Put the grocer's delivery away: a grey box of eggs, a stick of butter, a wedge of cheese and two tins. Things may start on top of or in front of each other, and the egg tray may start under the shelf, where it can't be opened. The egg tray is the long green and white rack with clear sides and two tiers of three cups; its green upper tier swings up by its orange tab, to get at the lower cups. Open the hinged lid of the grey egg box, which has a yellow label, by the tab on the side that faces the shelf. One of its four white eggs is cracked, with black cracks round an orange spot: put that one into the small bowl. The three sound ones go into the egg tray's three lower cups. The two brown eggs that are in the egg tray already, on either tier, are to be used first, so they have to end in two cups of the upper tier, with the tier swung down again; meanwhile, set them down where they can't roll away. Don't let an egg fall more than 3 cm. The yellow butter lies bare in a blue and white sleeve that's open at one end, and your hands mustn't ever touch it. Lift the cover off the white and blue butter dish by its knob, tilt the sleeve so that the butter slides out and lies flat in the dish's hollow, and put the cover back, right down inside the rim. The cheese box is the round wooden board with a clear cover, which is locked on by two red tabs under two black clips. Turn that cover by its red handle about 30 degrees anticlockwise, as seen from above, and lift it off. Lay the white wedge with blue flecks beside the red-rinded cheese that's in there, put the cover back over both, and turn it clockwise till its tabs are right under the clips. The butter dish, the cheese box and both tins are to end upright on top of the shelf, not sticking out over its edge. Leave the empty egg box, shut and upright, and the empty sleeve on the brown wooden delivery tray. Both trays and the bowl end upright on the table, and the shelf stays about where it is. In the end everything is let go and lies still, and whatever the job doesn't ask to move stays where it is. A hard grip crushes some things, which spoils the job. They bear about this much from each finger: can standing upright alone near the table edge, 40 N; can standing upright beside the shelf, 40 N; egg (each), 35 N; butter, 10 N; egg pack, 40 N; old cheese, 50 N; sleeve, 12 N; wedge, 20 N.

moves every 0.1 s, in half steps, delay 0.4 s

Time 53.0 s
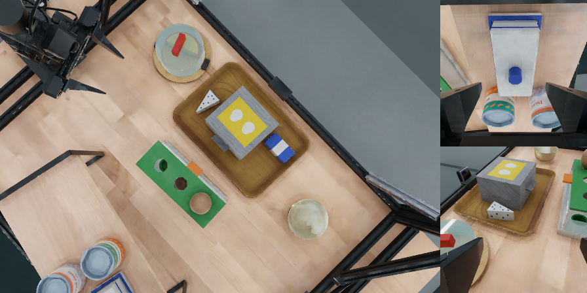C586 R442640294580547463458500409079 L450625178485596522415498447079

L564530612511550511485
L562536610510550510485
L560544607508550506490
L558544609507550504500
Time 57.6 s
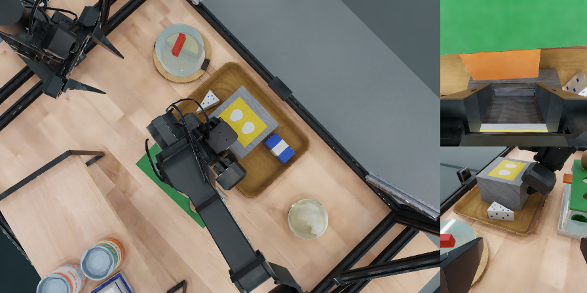C586 R443640294580547463458500409079 L497670262530591529432499574051

L497500500500498500495
L504478504504500496508
L507456504508500491500
L517432514514502486500
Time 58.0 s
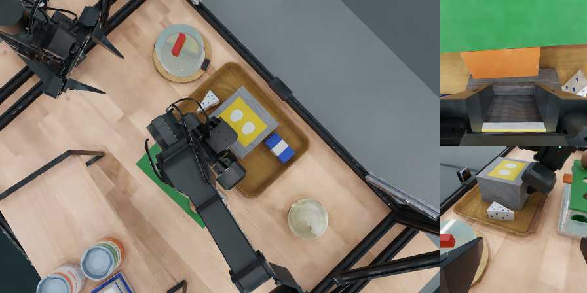C586 R443640294580547463458500409079 L497670262530591529432499574048

L523420520516502484500
L533420530517502483500
L541426535517500483500
L547434541517500483500
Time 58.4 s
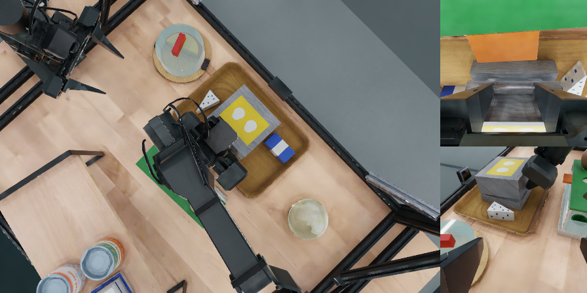C586 R442640294580547463458500409079 L498664262533589532432499573048

L552442547517500483500
L558454552517502483500
L561464555516502482500
L561476555514500483500
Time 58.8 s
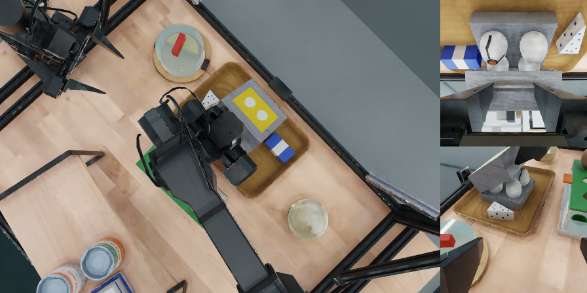C586 R442640294580547463458500409079 L505649269543580541432499573048

L558488555514500483500
L547498544511500489500
L534500531508500491500
L521506521506500494500
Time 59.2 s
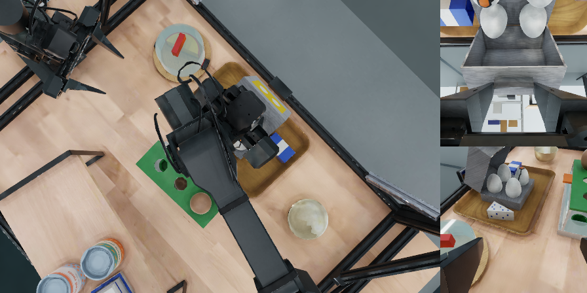C586 R442640294580547463458500409079 L516641279552569550432498573048

L517506517504500496500
L509504508
hold
hold
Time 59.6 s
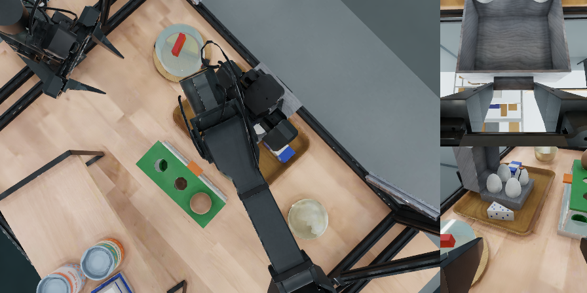C586 R443640294580547463458500409079 L525640287557561555432498573048

hold
L497502500499500499518
L499502499499500499518
L501500501500500500512
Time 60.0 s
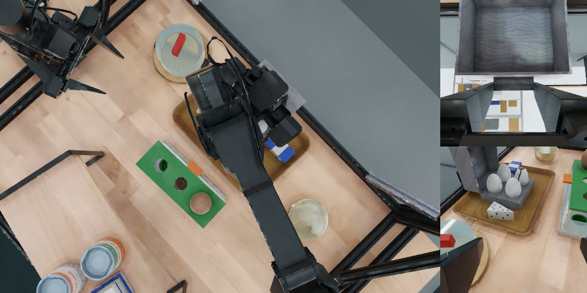C586 R443640294580547463458500409079 L527640289558559556432498573048

hold
hold
hold
hold
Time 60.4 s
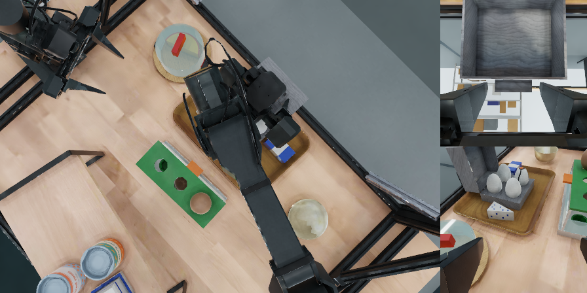C586 R443640294580547463458500409079 L526641289558560555431499573065

L487488487
L476476476
L472480472493492504500
L473494473484486507500
L477524469466472514500
L479546462453460521500
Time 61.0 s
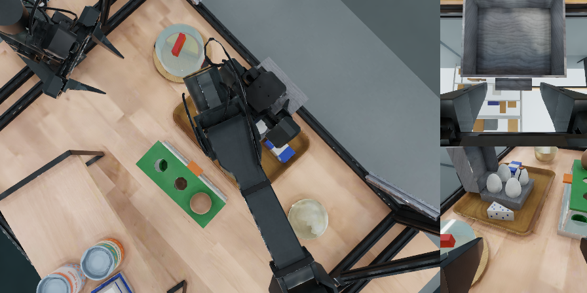C586 R443640294580547463458500409079 L525640288558560555431499573065

L477556455445452524500
L473556451443450523500
L470552445443450523495
L467548445443452526495
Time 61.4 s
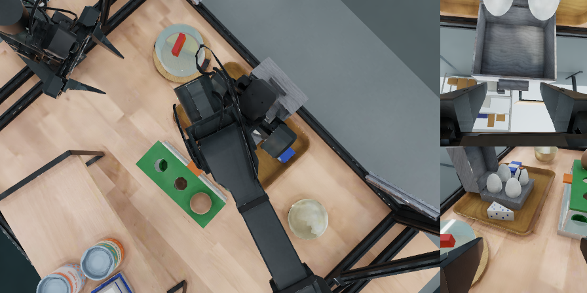C586 R443640294580547463458500409079 L520640281546572552423504563065

L474544452449456523495
L476538459455462520495
L484530473469472514495
L490522482479480510500
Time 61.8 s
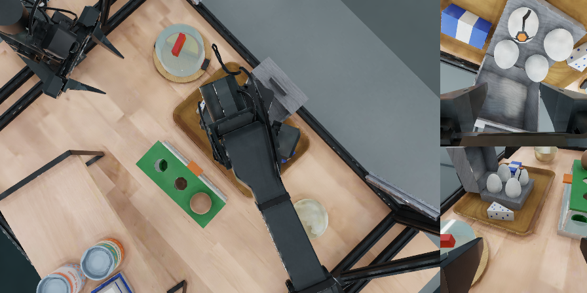C586 R443640294580547463458500409079 L515650272521592532407509535064

L496514496490490504500
L499504499
hold
hold
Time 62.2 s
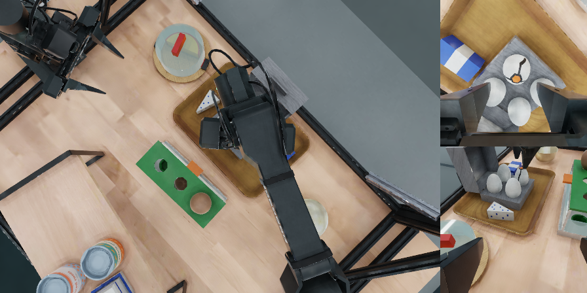C586 R443640294580547463458500409079 L511658263501600502400501507057

hold
hold
hold
hold
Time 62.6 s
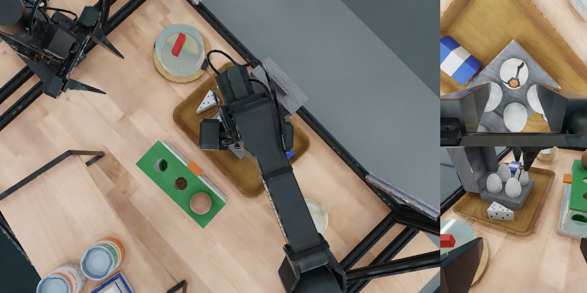C586 R442640294580547463458500409079 L510659263500600499400500504056

L497514503
L496526504
L499540501
L500546500499498501500
L500536500
L499526501
L500520500
L500518500
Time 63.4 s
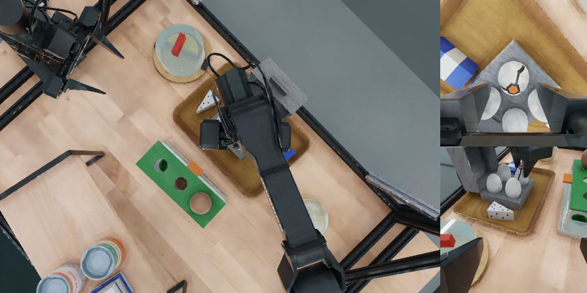C586 R442640294580547463458500409079 L510665263500600499400500504056

L500510500500500500494
L499504499500500500494
L500502500500500500488
L499502499500500500488
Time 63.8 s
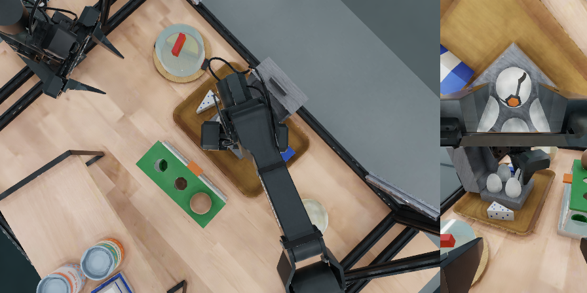C586 R442640294580547463458500409079 L510670263499600499400499503056

L500500500500500500488
L503500500500500500490
L500500500500500500494
L500502500500500500494
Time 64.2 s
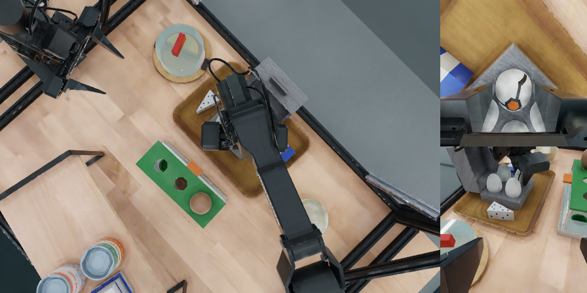C586 R442640294580547463458500409079 L510671263499600499400499503046

L500482500500500500494
L500462497500500500504
L503446497
L507442493
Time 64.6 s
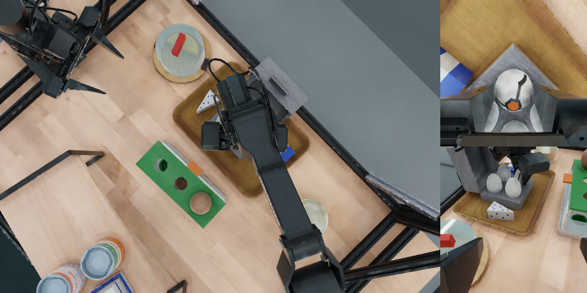C586 R442640294580547463458500409079 L510671263499600500400499503043

L520452477
L532460462
L552474439
L568482424
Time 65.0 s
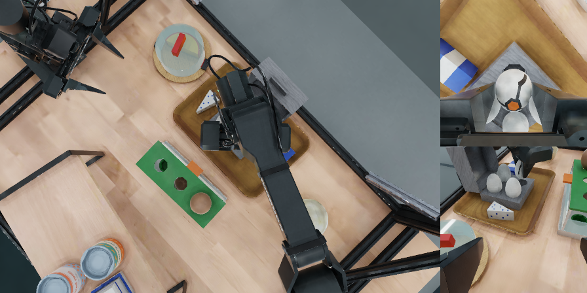C586 R442640294580547463458500409079 L511664263499600499400499503043

L578492414
L576498412499502499500
L576504412
L575508411
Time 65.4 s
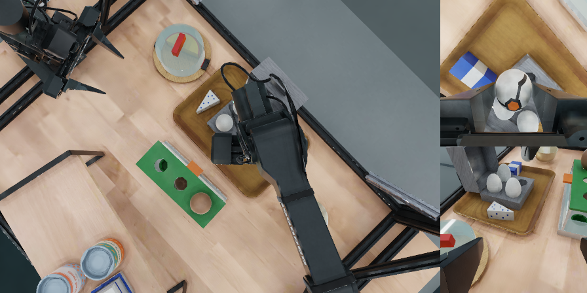C586 R442640294580547463458500409079 L518656253499600499400499504043

L573516412
L573520415
L562526429
L551530443
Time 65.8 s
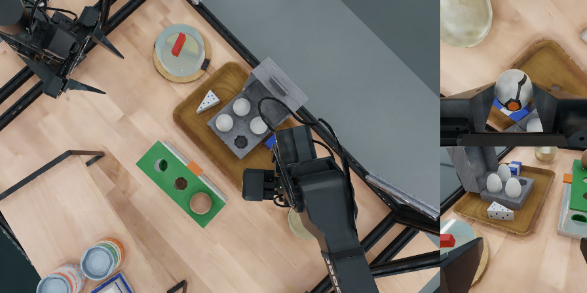C586 R443640294580547463458500409079 L534655235499600499400499505043

L531530466
L517532480
L506518494
L503504500
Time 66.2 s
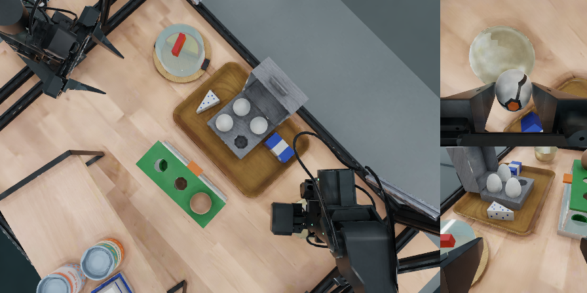C586 R443640294580547463458500409079 L546658221499600499400499505043

hold
hold
hold
L500512503501502499500
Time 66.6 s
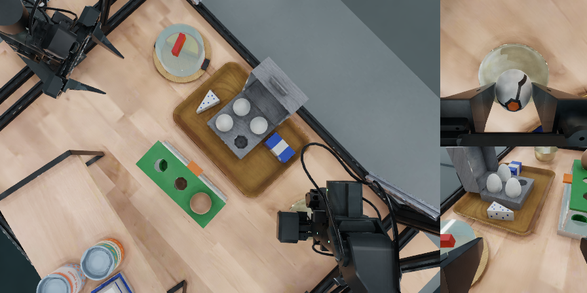C586 R443640294580547463458500409079 L550664216499600499400499505043

L501526501
L501536501
L501540499
L500534500
L500526500
L500518500
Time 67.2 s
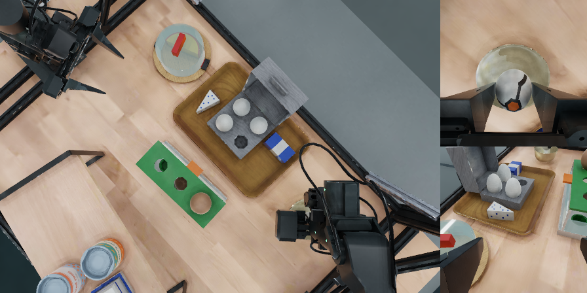C586 R443640294580547463458500409079 L550667216499600500400499505043

L500518497
L501510499500500500514
L500504500500500500508
hold
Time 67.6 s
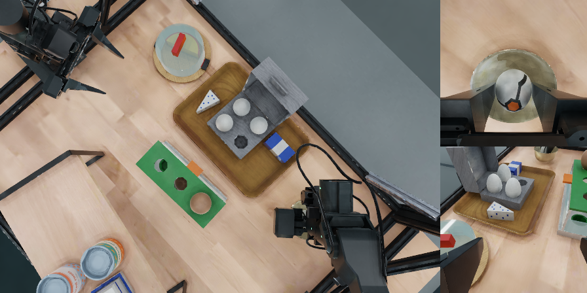C586 R443640294580547463458500409079 L550673216499600500400499505043

hold
hold
hold
hold
